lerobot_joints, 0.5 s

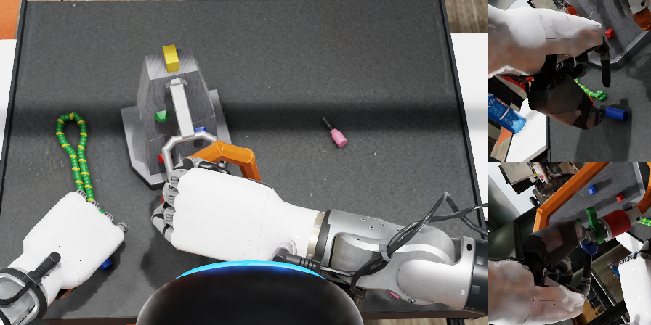R joints -58 -63 68 -37 -72 2 2, 265 52 199, 59 37 -71, -19 93 32, 14, tips 5 87 180, -5 118 177, -14 82 116, -32 84 115, -51 89 116. L joints 1 78 -32 -28 48 9 -4, 248 165 58, 18 -3 -98, -76 63 -16, 33, tips -3 -72 184, -12 -124 179, -21 -81 116, -38 -83 114, -56 -87 113. Camera 2 17 861, 42 -3 -91, -1 -100 3
{"right_j1.pos": -58.0, "right_j2.pos": -62.6, "right_j3.pos": 68.2, "right_j4.pos": -36.5, "right_j5.pos": -71.5, "right_j6.pos": 1.5, "right_j7.pos": 1.5, "right_grip.pos": 14, "right_thumb_x.pos": 5.1, "right_thumb_y.pos": 86.9, "right_thumb_z.pos": 180.0, "right_index_x.pos": -5.3, "right_index_y.pos": 117.9, "right_index_z.pos": 177.4, "right_middle_x.pos": -14.5, "right_middle_y.pos": 81.6, "right_middle_z.pos": 116.0, "right_ring_x.pos": -32.0, "right_ring_y.pos": 83.7, "right_ring_z.pos": 115.0, "right_little_x.pos": -50.6, "right_little_y.pos": 88.6, "right_little_z.pos": 116.1, "left_j1.pos": 0.8, "left_j2.pos": 78.4, "left_j3.pos": -32.2, "left_j4.pos": -28.1, "left_j5.pos": 48.4, "left_j6.pos": 9.0, "left_j7.pos": -4.5, "left_grip.pos": 35, "left_thumb_x.pos": -3.0, "left_thumb_y.pos": -72.5, "left_thumb_z.pos": 184.0, "left_index_x.pos": -12.1, "left_index_y.pos": -124.1, "left_index_z.pos": 179.4, "left_middle_x.pos": -20.9, "left_middle_y.pos": -81.1, "left_middle_z.pos": 115.9, "left_ring_x.pos": -37.7, "left_ring_y.pos": -82.6, "left_ring_z.pos": 113.7, "left_little_x.pos": -55.7, "left_little_y.pos": -87.2, "left_little_z.pos": 112.7}

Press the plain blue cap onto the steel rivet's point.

{"right_j1.pos": -58.0, "right_j2.pos": -62.6, "right_j3.pos": 68.2, "right_j4.pos": -36.5, "right_j5.pos": -71.6, "right_j6.pos": 1.5, "right_j7.pos": 1.5, "right_grip.pos": 0, "right_thumb_x.pos": 5.1, "right_thumb_y.pos": 86.4, "right_thumb_z.pos": 180.2, "right_index_x.pos": -5.3, "right_index_y.pos": 117.6, "right_index_z.pos": 177.3, "right_middle_x.pos": -14.4, "right_middle_y.pos": 81.7, "right_middle_z.pos": 115.7, "right_ring_x.pos": -32.0, "right_ring_y.pos": 83.7, "right_ring_z.pos": 114.9, "right_little_x.pos": -50.6, "right_little_y.pos": 88.6, "right_little_z.pos": 116.1, "left_j1.pos": -2.2, "left_j2.pos": 71.3, "left_j3.pos": -42.5, "left_j4.pos": -30.6, "left_j5.pos": 75.6, "left_j6.pos": 14.0, "left_j7.pos": -16.2, "left_grip.pos": 31, "left_thumb_x.pos": -3.0, "left_thumb_y.pos": -72.6, "left_thumb_z.pos": 184.0, "left_index_x.pos": -12.1, "left_index_y.pos": -124.2, "left_index_z.pos": 179.5, "left_middle_x.pos": -20.9, "left_middle_y.pos": -81.1, "left_middle_z.pos": 115.9, "left_ring_x.pos": -37.7, "left_ring_y.pos": -82.6, "left_ring_z.pos": 113.7, "left_little_x.pos": -55.7, "left_little_y.pos": -87.2, "left_little_z.pos": 112.7}
